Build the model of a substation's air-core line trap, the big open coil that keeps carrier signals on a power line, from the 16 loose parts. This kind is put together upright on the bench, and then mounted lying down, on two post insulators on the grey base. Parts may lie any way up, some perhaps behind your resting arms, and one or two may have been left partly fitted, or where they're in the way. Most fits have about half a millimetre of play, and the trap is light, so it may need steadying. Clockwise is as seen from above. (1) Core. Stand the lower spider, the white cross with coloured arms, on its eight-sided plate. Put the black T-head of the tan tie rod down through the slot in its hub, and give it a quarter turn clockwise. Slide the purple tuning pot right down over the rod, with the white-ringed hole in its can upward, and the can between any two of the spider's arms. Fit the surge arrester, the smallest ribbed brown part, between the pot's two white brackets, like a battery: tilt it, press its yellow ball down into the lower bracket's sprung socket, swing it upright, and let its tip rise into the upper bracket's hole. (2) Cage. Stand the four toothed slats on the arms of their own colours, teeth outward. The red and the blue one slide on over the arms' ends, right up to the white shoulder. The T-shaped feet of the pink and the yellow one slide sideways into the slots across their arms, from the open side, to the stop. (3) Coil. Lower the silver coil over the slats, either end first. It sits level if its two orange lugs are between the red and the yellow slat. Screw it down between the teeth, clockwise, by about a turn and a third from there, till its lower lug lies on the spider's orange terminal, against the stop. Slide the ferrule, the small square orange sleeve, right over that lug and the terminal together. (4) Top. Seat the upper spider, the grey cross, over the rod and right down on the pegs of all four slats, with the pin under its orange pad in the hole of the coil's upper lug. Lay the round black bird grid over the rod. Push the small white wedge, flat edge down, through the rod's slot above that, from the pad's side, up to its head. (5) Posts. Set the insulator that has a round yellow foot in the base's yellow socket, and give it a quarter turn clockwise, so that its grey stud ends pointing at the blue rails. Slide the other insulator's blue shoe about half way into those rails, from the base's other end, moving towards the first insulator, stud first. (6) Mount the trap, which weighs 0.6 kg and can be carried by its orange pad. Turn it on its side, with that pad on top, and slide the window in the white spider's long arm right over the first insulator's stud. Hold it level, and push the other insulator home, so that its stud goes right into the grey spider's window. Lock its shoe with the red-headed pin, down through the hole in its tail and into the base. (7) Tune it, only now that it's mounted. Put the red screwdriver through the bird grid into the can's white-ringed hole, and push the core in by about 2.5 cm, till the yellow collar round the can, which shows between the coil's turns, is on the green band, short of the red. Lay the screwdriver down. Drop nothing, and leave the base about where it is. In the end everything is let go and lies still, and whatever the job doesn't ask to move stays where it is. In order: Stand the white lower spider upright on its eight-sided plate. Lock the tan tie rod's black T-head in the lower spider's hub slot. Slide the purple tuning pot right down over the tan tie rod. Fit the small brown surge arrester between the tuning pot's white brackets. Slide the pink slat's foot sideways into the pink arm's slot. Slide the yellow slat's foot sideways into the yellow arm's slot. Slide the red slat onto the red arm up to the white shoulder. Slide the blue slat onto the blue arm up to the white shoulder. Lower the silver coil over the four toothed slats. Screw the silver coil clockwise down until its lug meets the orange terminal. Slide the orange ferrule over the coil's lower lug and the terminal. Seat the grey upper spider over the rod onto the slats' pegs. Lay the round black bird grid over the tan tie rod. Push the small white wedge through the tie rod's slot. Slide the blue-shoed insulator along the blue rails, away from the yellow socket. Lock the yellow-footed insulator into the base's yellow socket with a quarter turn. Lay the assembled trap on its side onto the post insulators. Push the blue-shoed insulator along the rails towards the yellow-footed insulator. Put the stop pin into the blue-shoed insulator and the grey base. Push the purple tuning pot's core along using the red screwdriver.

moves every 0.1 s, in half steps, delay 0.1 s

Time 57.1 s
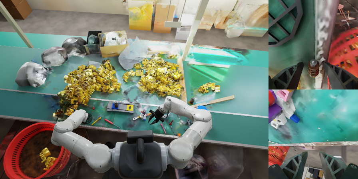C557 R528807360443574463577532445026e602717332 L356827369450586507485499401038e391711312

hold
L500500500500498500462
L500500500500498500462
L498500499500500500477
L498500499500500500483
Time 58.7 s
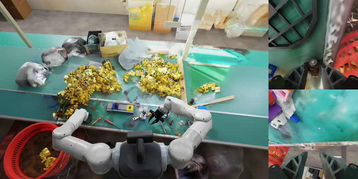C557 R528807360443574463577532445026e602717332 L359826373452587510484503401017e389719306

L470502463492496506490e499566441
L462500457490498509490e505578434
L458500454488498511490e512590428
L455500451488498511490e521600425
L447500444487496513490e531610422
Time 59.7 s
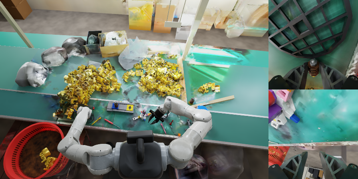C557 R528807360443574463577532445026e602717332 L369826383459589517477508403017e395740297

L385500383483478520490e555590432
L377502376480476521490e540566438
L379502377480478521490e525546445
L388500386480480521490
L405500400481484519490
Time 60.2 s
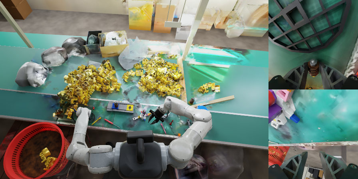C557 R528807360443574463577532445026e602717332 L367826381458589517479509403017e403752293

L413500407481486519490
L413500407481486519490
L413500407481486519490
L413500407481486519490
L436500434487490515490
L436498434487490515490
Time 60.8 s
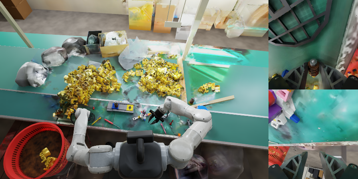C557 R528807360443574463577532445026e602717332 L363827377455589513482505402018e403753291

L448498447490494511490e494500479
L438498441489492513490
L462498462493494508490
L462498462493494508490
L462498462493494508490
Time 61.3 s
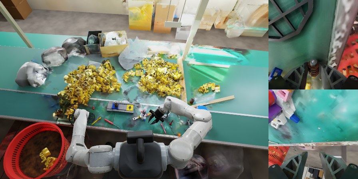C557 R528807360443574463577532445026e602717332 L360827374454588510483503402017e403753290

L462498462493494508490
L475498473496496505490
L484498484
L491500490
L492500493
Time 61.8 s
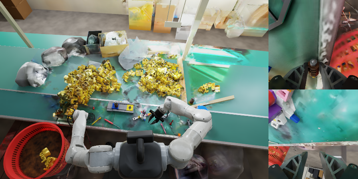C557 R528807360443574463577532445026e602717332 L357827370451587508485500401017e403753289

L494500494
L495500496
L497500497
hold
hold
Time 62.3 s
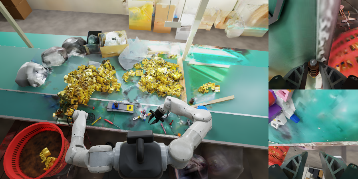C557 R528807360443574463577532445026e602717332 L356827369451587507485500401017e403753288

L501486498
L501474498
L523458506505500497490
L547450512508500494490
L585456512515498482490
L610462512520496473490
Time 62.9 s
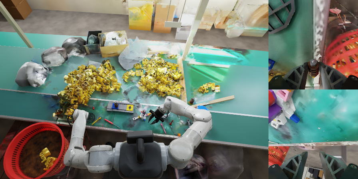C557 R528807360443574463577532445026e602717332 L363820368454589508487502401017e401753284

L625470512524496468490e496500461
L632472511525496462490e495496458
L628472509526496460490
L630474510527494458490
L632478509525492456490
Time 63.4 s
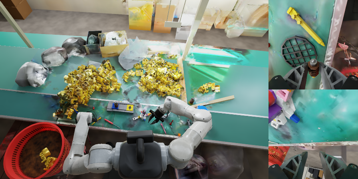C557 R528807360443574463577532445026e602717332 L395814368485596524497524403017e403754274

L630476510524492453490e520512458
L628476509525492451490e521510456
L625478506524492453490
L629480505522492448490
L629480505520492448490
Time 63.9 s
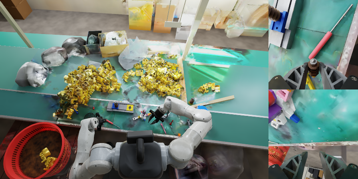C557 R528807360443574463577532445026e602717332 L430810369525587543519539410017e413761262

L625480506519492449490
L626482507520494448490
L626484507517496449490
L627486505515496450490
L629486505514496452490
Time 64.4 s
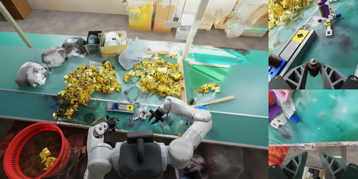C557 R528807360443574463577532445026e602717332 L464807370558559557543538418017e432768254

L630488504512498451490
L629490505511500455490
L625494506510500459490
L613494510508500465490
L599496512508500471490
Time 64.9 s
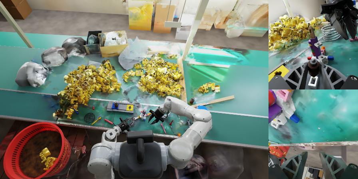C557 R528807360443574463577532445026e602717332 L497805370575525561556525421017e450770253

L573504516506500481490
L553516518502500488490
L527516520
L512514515
L500504513
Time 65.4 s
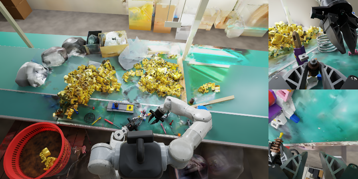C557 R528807360443574463577532445026e602717332 L513809372578514561558519421017e457772258

L499496510
L499490510
L499490508
L499492508
L499492508
L500494506
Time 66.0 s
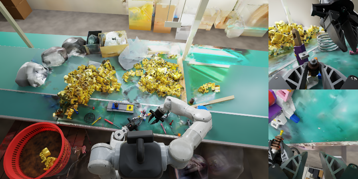C557 R528807360443574463577532445026e602717332 L513809373578514561559519421017e458772258

L499496504
hold
hold
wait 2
L502504507
L504506514502502501490
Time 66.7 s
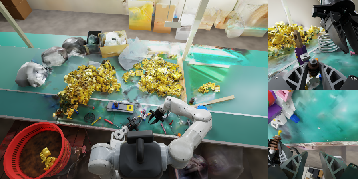C557 R528807360443574463577532445026e602717332 L513809374578513562559520422017e458772259

L507510517504504499490
L508512515
L505512510
L504510506497502501490
L504510501495502503490
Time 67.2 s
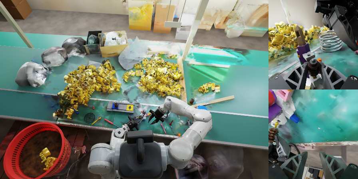C557 R528807360443574463577532445026e602717332 L514811378579512561558521421017e458773264

L503510499495500503490
L503508499495500503490
L503508499
L503506499
L503504499
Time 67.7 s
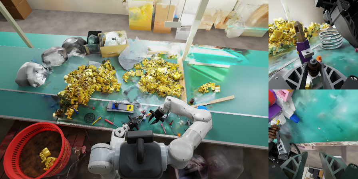C557 R528807360443574463577532445026e602717332 L514813378578516560557519420017e458774265

hold
hold
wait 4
L500502500495502503490
L500502500490502505490
L499500502489504507490
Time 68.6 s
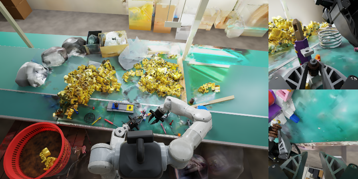C557 R528807360443574463577532445026e602717332 L514813378579518559557518419017e458774265

L499502504487504506490
L499502504487504506490
L499502504487502508490
L499500504486502510490
L499498504485500508490
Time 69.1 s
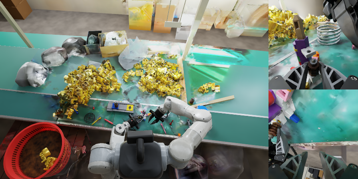C557 R528807360443574463577532445026e602717332 L515814379579530554553512416017e457774267

L499498504485500508490
L501500504484500509490
L501498504484500509490
L501496504485500508490
L501496504489500507490
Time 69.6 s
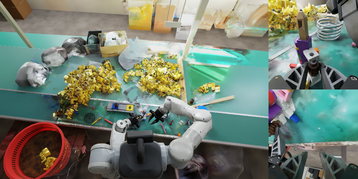C557 R528807360443574463577532445026e602717332 L515814379576543549553504415017e458774270

L501498503490500505490
L499498502495500503490
hold
hold
hold
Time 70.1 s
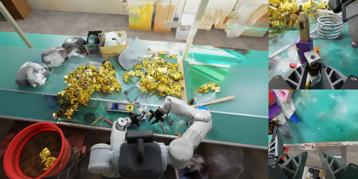C557 R528807360443574463577532445026e602717332 L515814380575548546552501415017e458774272

L500500500497500501490
L498500499497502503490
hold
L499500497497502503490
L501498498
L500494500
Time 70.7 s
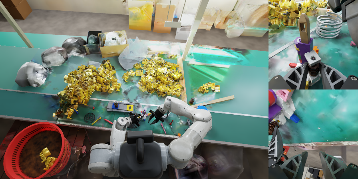C557 R528807360443574463577532445026e602717332 L515814380574550545551500414017e457774272

hold
hold
hold
hold
hold
L500500500500500500514
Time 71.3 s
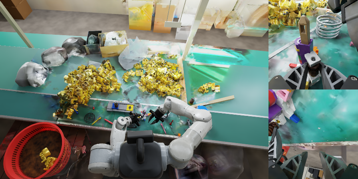C557 R528807360443574463577532445026e602717332 L515813380574550544551500414017e457775273

L500500500500500500511
L500500500500500500508
hold
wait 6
R500486500
R500472500
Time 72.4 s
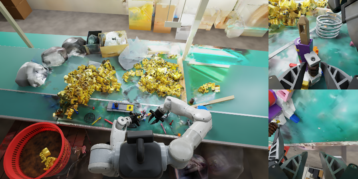C557 R528807360443573463577532445026e602716331 L515813380574550544551500414027e457775273

R501440503
R501416503
R498414506
R499424504
R499448502
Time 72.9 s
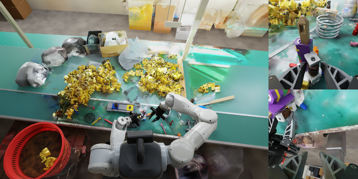C557 R528791360443573463577532444026e606709329 L515813380574550544551500414027e457775273

R499468504
R500486500
R499494502
hold
hold
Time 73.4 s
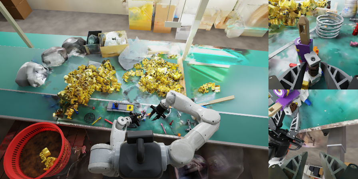C557 R528785360443573463577532445026e608707327 L515813380574550544551500414027e457775273

R498498499e500500500
R495496496497502503500e501502498
R489494490492506506500e504506495
R484496484489510509500e504510493
R480494478484512509500e508512490
R475490475481514513500e508514490
